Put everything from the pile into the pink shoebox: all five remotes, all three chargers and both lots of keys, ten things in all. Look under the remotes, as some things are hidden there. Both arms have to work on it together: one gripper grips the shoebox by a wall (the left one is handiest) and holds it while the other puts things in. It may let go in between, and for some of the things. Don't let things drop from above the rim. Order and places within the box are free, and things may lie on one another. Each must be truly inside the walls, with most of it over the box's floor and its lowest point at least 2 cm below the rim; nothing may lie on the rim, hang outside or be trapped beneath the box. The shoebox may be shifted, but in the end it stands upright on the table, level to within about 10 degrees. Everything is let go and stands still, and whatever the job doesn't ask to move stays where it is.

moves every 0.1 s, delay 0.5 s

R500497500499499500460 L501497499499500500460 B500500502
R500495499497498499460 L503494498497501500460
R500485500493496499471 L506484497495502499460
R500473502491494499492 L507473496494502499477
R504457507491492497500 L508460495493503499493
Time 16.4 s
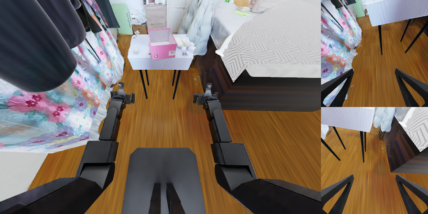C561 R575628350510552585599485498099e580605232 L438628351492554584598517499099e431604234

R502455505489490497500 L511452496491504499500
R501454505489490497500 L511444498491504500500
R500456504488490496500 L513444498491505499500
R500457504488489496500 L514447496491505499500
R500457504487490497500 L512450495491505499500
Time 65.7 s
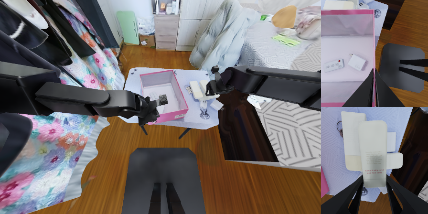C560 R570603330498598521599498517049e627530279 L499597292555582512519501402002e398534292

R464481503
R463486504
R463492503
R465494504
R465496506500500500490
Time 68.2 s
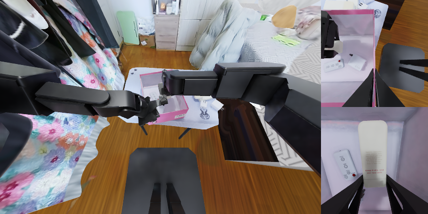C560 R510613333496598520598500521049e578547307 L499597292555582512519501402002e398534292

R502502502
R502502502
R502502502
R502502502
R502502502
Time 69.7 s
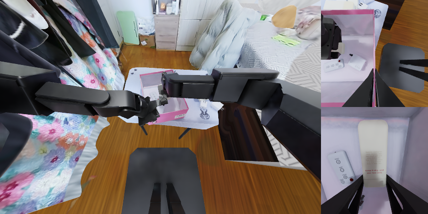C560 R510617333496598520598500521054e578550306 L499597292555582512519501402002e398534292

R501435499502499501500
R515455503503500501500
R529474507
R540487506500502501500
R540491506
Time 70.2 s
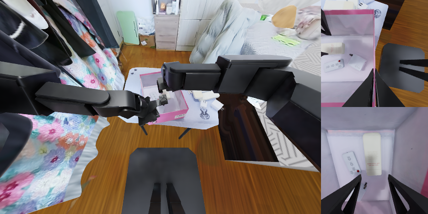C560 R510601334497598519598499519063e579541308 L499597292555582512519501402002e398534292

R536491506501501501500
R537493506
R525494504
R526498504501502501500e521491489
R528502505e523493487
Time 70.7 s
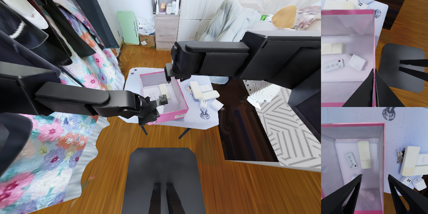C560 R520587337497598521599499517063e588528308 L499597292555582512519501402002e398534292

R539503508502502499500
R532503506501504499500
R526511504
R525518505500501500500
R532521505500504500500
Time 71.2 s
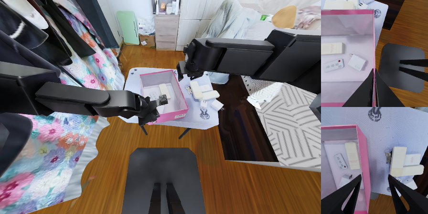C560 R534587340495598521599501516063e601527302 L499597292555582512519501402002e398534292

R530515505500505499500
R519513504
R510513503
R509515501
R510513501
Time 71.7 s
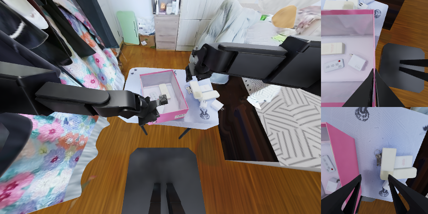C560 R546592343496597523599501515063e609528297 L499597292555582512519501402002e398534292

R510509502
R510507501
R509505501
R508505501
R508505501e505507495
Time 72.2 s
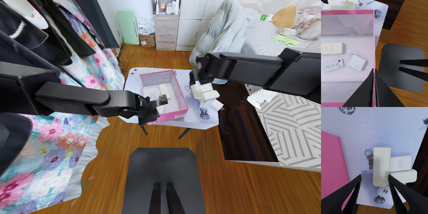C560 R552600344497597522599500512063e612532294 L499597292555582512519501402002e398534292

R508506500e505508494
R506503499
R506499500
R506496502
R506496502
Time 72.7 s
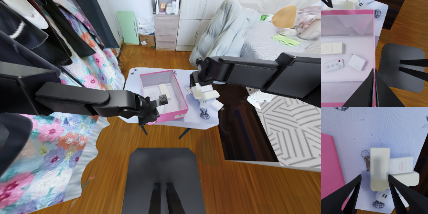C560 R554604345497597523599500512063e612534293 L499597292555582512519501402002e398534292

R506496502
R503497501
R501498501
R499498501
hold
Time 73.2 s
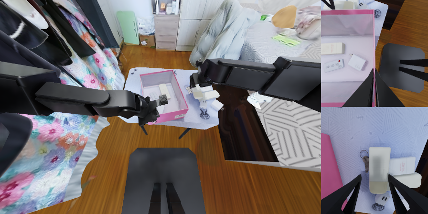C560 R555606345497597523599500512063e613537292 L499597292555582512519501402002e398534292

hold
hold
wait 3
R500503500500500500512
R501506501500500500512
R501507500500500500507
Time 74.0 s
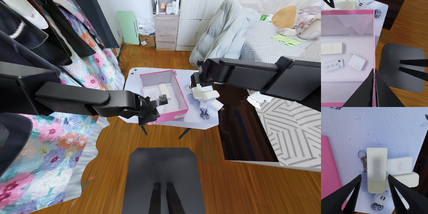C560 R556606345498597523599500511063e614536292 L499597292555582512519501402002e398534292

R502509500
R502511499
R503511499
R502511499
R501512498
R500512497
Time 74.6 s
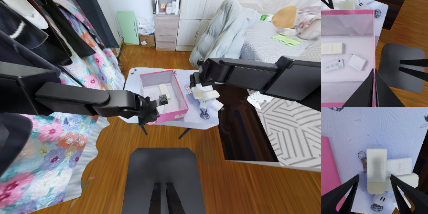C560 R556606346497597524599500511074e614536292 L499597292555582512519501402002e398534292

R500512498
R500511499
R501511498
R500508498
R499506498
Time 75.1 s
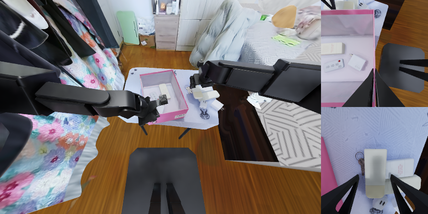C560 R557609346497597524599500511074e614538291 L499597292555582512519501402002e398534292

R499505498
R499505498
R499505498
R499504499
R499502499
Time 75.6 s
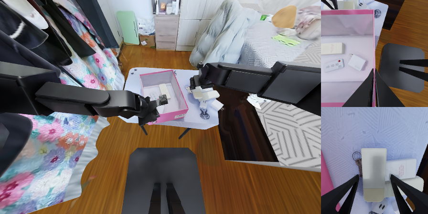C560 R558611346498597524599500511074e614539291 L499597292555582512519501402002e398534292

R498501500
R498501500
R498501499
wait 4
R499500500500500500460
R499500500500500500460
R499500500500500500460
R500500500500500500460
R499500500500500500460
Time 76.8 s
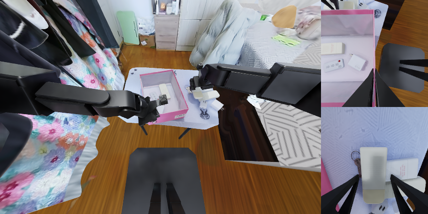C560 R558612345498597523599500510074e613540291 L499597292555582512519501402002e398534292

R500500500500500500460
R499490500
R498479500
R490461501
R482448501502497501490
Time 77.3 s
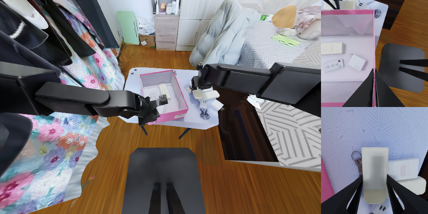C560 R558612345498597523599500511052e613539291 L499597292555582512519501402002e398534292

R471444499502495501490
R464448497502496501490
R458461496502495502490e480483517
R460474495501495501490
R464481494500496500490
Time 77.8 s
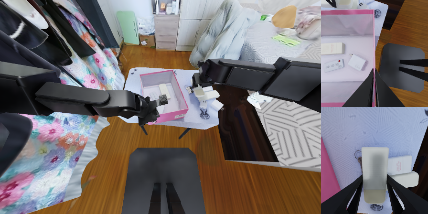C560 R557604345499598522600499509052e612536292 L499597292555582512519501402002e398534292

R463484497501497500490
R462489497502497501490
R461496495501497500490
R478497498
R478497498
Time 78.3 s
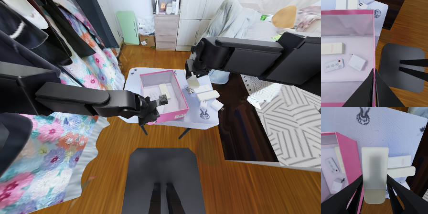C560 R540587344497598522599500512052e604527300 L499597292555582512519501402002e398534292

R475496501501500500490e476491510
R465496500e467491512
R460494499501497499490
R464496500
R467497501
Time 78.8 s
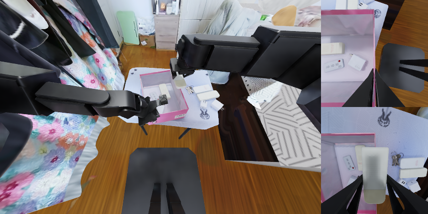C560 R523584341496597522599501517052e590526307 L499597292555582512519501402002e398534292

R481496503
R485508503501499500490
R486520504
R485527501
R485532496
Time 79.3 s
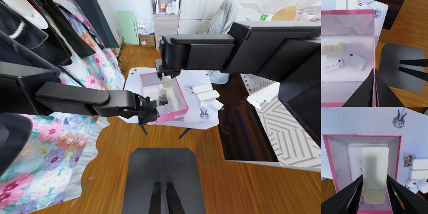C560 R506584339495597522598501519052e576525312 L499597292555582512519501402003e398534292

R492533500500499500490
R499535502
R501525501
R499518501
R499515504
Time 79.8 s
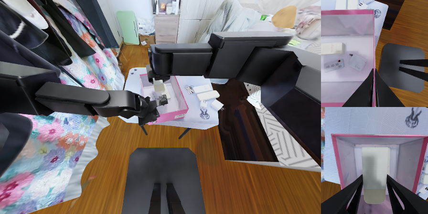C560 R496591338495597523598501520052e566531313 L499597292555582512519501402003e398534292

R501517502
R502515501
R501510502
R501508502
R500508502
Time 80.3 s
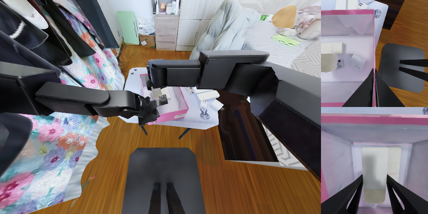C560 R494604338494597523598501521052e563541311 L499597292555582512519501402003e398534292

R501508502
R501508501
R501507501
R501505502
R501502502
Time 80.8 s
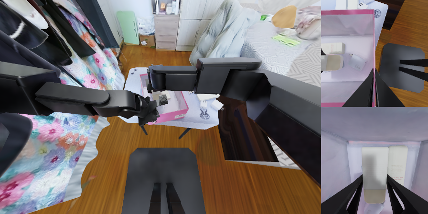C560 R493610338494597522598501521052e562545310 L499597292555582512519501402003e398534292

R501500502
R501500502
R501500502
R501500502
hold
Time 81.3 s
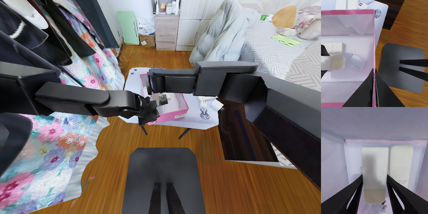C560 R493613338494597522598501521052e562547309 L499597292555582512519501402003e398534292

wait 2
R500499500500500500514
R500499500500500500512
R501488500500500500511
R501478500
R504457501
R506445498
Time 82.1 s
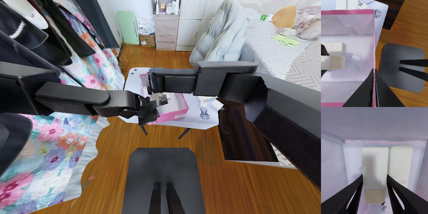C560 R493613338495597522598501520052e562547310 L499597292555582512519501402003e398534292

R512439497503495501500
R519442497503493502500
R530463493503493502500
R536483491503493502500
R540496486501493501500
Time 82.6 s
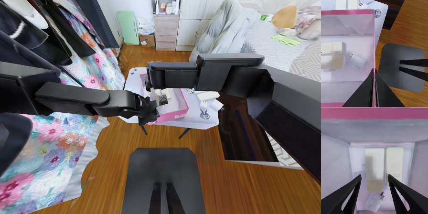C560 R494603339496597522598500520063e563541311 L499597292555582512519501402003e398534292

R527498490501496501500
R526499489501496501500
R529499488501494501500
R541501486501495501500
R533502492e536505484
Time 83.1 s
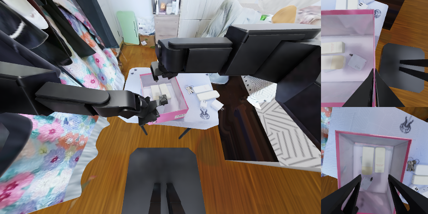C560 R505584337491596526595501530063e577526311 L499597292555582512519501402003e398534292

R528504488500496501500e533507483
R527504485500493502500
R541501486501495501500
R533500492
R527503490501498501500
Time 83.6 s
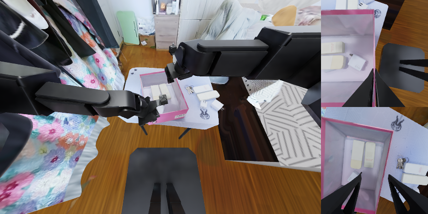C560 R520583335488595529593500536063e595525305 L499597292555582512519501402003e398534292

R526505487501494502500
R541507485500496501500
R533504491e530503471
R527505490501498501500e525505473
R524508487501493503500
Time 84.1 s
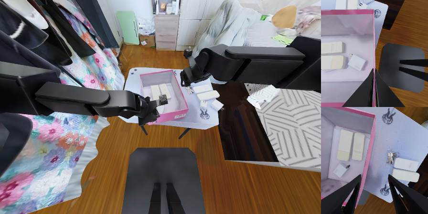C560 R534585331485594530590500544063e611526295 L499597292555582512519501402003e398534292

R541510487501496501500
R534506493
R529508492501499500500
R528509491502495501500
R544514489500498500500
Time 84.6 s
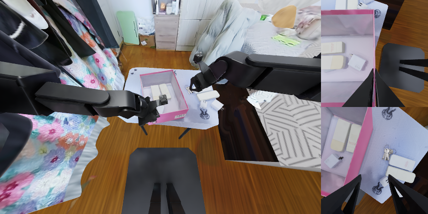C560 R547588326478593531584502555063e624527282 L498597292555582512519501402003e398534292

R537511495
R533511495500501499500
R531511493502497500500
R542514490500499499500
R538511493
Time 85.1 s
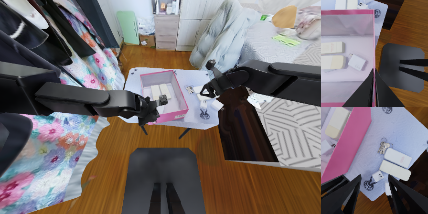C560 R559591323473591532579501561063e634525269 L499597292555582511519501402003e398534292

R525513497500501499500e506502484
R515515497e503506490
R514516496
R514510499501501499500
R513508499
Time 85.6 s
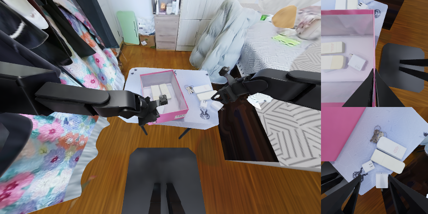C560 R573595320471590533576500565063e640522257 L499597292555582511519501402003e398534292

R513508497
R512507497
R512508496
R512509496499501500500
R511508497
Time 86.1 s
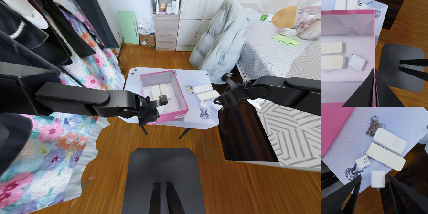C560 R578602319470589534574500567063e642524254 L499597292555582511519501402003e398534292

R511506497
R508502497
R507501497
R507501497
R507501497
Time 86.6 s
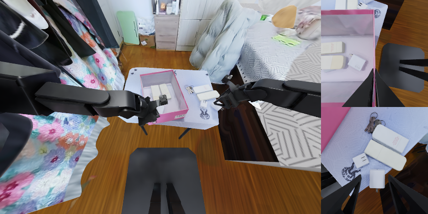C560 R580605319469589534574500568063e642524254 L499597292555582511519501402003e398534292

R505501498
R502501499
hold
hold
R501503499500500500506
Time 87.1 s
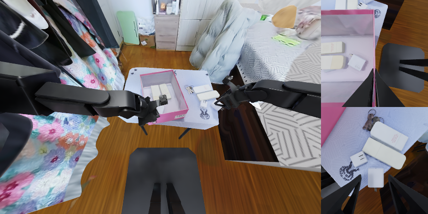C560 R581605319470589534574500567063e642524253 L499597292555582511519501402003e398534292

R501506499500500500506
R501507498
R500507499
R499507499
R499507500
R499507500
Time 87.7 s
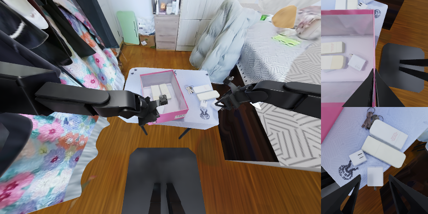C560 R582606319470589534575500566066e642524253 L499597292555582511519501402002e398534292

R498507501
R498507501
R496508501
R495508502
R494507502
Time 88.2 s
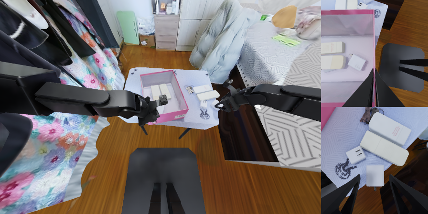C560 R583609317471589534575500566068e642525253 L499597292555582511519501402002e398534292

R495507502
R495508502
R495508501
R494505501
R494502502
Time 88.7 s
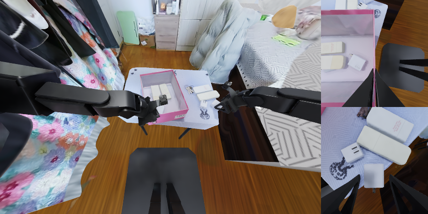C560 R584613317471590534575500566068e642526253 L499597292555582511519501402002e398534292

R494501502
R494501502
R494501502
R494500502
R495500501
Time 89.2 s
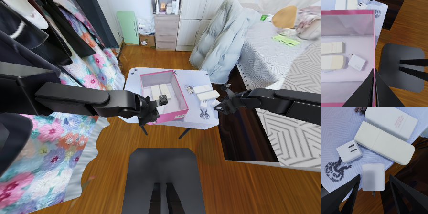C560 R585615317471590534576500566068e641527254 L499597292555582511519501402002e398534292

R498500500
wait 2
R499500500500499500460
R499500500500499500460
R499500500500500500460
R500499500500500500460
R499500500500500500460
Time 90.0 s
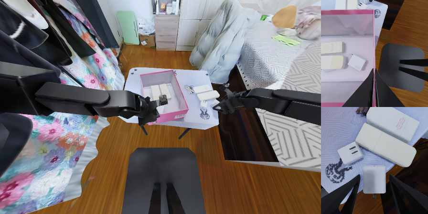C560 R584615318471589534575500566068e641528255 L499597292555582511519501402002e398534292

R499500500500500500460
R498489500
R496478501
R482465509501503500490
R468457516503506501490
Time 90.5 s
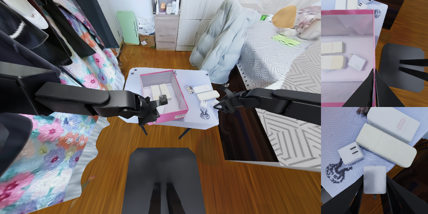C560 R583616318470589533575500566047e641528255 L499597292555582511519501402002e398534292

R453455519504505503490
R442459518502503503490
R441461518502503503490
R444460520503504503490e478513537
R452467516503504503490e478512533
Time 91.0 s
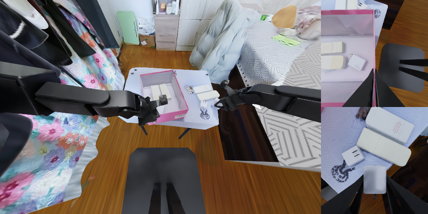C560 R582610319475591533579499562047e640527257 L499597292555582511519501402002e398534292

R457473514503503503490
R465478511501503501490
R477482509
R475485510503501501490
R474486512502504500490
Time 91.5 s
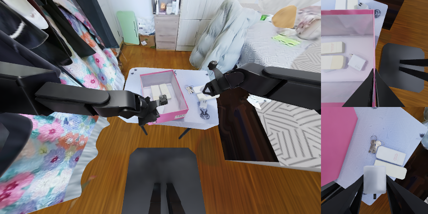C560 R560593329479591537587499550047e632530271 L499597292555582511519501402002e398534292

R462483515502503501490
R473488512e478505520
R480493513501503500490e479506517
R479496516500507500490
R465495518501506500490
